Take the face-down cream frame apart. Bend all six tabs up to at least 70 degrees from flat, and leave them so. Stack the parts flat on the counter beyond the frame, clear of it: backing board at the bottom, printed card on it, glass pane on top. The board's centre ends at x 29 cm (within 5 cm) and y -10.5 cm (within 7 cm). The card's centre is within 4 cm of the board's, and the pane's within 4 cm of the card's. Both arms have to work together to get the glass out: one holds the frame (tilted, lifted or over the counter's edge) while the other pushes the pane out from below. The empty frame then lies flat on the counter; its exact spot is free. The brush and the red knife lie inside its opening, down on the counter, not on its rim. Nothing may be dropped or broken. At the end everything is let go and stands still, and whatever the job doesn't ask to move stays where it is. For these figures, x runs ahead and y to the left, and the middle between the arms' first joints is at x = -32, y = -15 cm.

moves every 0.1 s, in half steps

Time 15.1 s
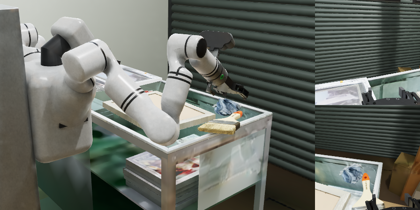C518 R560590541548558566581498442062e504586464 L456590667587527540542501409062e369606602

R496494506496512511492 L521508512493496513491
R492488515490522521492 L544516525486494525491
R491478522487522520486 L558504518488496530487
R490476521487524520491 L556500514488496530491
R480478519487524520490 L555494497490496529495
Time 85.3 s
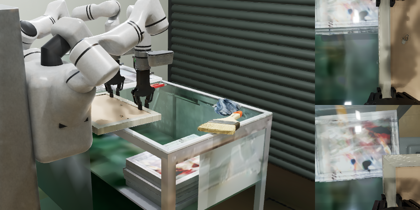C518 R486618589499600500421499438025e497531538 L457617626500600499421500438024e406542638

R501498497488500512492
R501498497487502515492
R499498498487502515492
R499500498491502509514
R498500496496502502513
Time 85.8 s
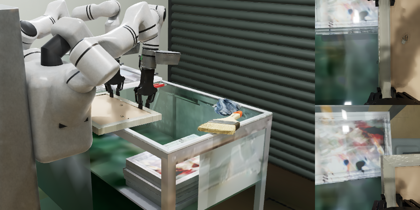C518 R486617588488599491422485439031e490537544 L457617626500600499422500438024e406542638

R499502498504500494510
R502502499509500487500
R504500498513498485500
R506500499514498484500
R506500499508498489479
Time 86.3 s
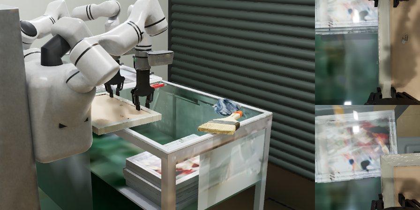C518 R486618589498600499421498439033e496532539 L457617626500600499422500438024e406542638

R506500499501496497479
R505500497494500505487
R501498497488500512492
R501498497487502515492
R501498497487502515492
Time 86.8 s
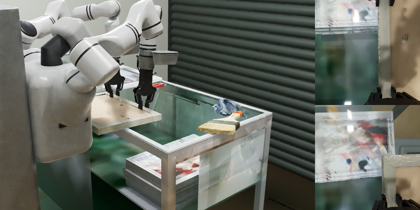C518 R487617589490599493423488438024e493535542 L457617626500600499422500438024e406542638

R500500496491502509514
R498500496496502502513
R499502498504500494510
R500502500509500487500
R504500498513498485500
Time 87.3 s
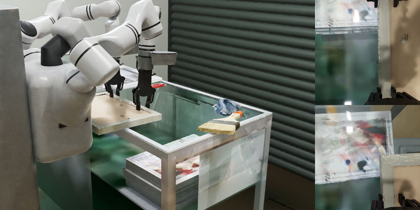C518 R486618589493600495421492439036e493535541 L457617626500600500422500438024e406542638

R505498497514498484500
R505500497508498489479
R506502499501498497479e507506496
R504500498500500500486e503510501
R500500496500500500492
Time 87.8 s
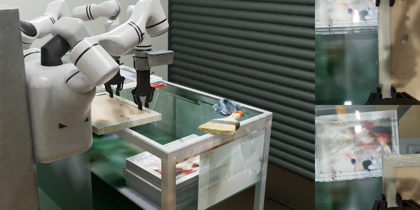C518 R486618589499600500421499438024e497532538 L457617626500600499421500438024e406542638

R501500497499500498492
R501500497497500499492
hold
hold
hold
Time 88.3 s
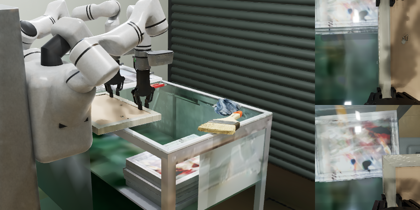C518 R486618589499600500421499438024e497532538 L457617626500600499421500438024e406542638

R503498496500500500514 L502500499500500500514
R504496496500498500511 L504498498501500502511
R504482500500498500515 L505482497500500500515
R502468504503500501507 L506468495499500498508
R508464485516492501506 L488466504489496487496
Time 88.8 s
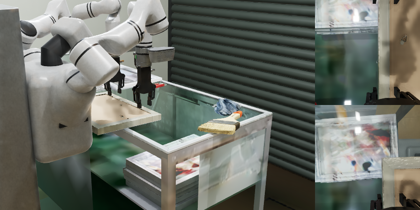C518 R487614587499600501423500437041e499530534 L457613626502600498422500438040e404540638

R518468464528482502500 L470472512479492477494
R531468451532478502500 L453478526477488476489
R536468451532480502500 L451480527477486476493
R533470450532480502500 L452480524476486474489
R533470450533480504500 L452480524476486474492
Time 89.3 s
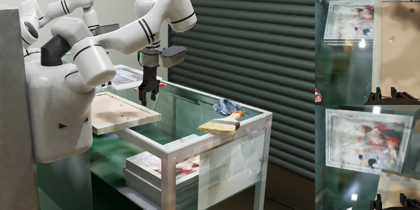C518 R492607576495597524436515425042e514525508 L449607629523595481426504433026e380541641

R530472452533480504500 L451482522475486477488
R527476451532484502500 L453482521475486477492
R522480451532484502505 L455484518474486475490
R520482450531482505505e479524363 L455486513474486475493e429542470
R517486445530486503500e463526367 L454490507472486476492e438548470
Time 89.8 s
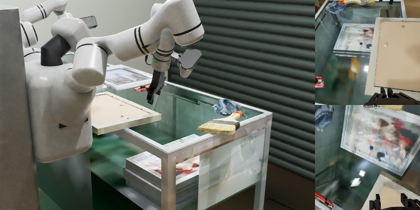C518 R496600565485586549454538420047e515527472 L439601634546582466433507426010e358547635

R514490439530488503500 L457492499471486474500
R505498439528488502500 L447492493479484475494
R501502444526492503500 L435492486483482475500
R497506459518496505500 L445498485489486483500
R493508468516498505500 L449504474490486485500
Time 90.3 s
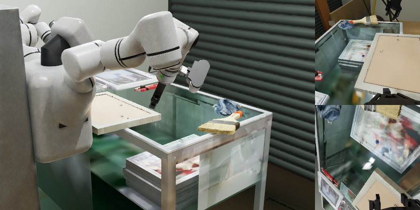C518 R497598552478571567466559427047e501536445 L425599632567563461444508418000e341557621

R484504472521492501500 L448502463493486481500
R479508468521492503500 L439510459491484482500
R475510472523492502500 L447510452490484480500
R471510477525494501500 L453512445490482480500
R470510479524494499500 L455510442493482481500
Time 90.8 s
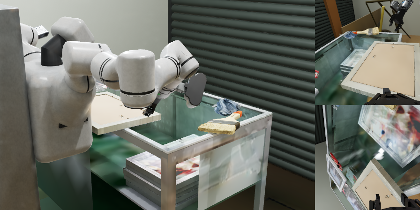C518 R490600545472557577474573437047e488552434 L412601621580549467456512411000e329565599

R471514481525496496500 L463512438495480480500e481550380
R470516484527496496500 L471512436495478480500e494550371
R471514486525498496500 L477512440496478484500
R470514488525500496500 L480512441496478484500
R466518490525500496500 L482514437498478483500
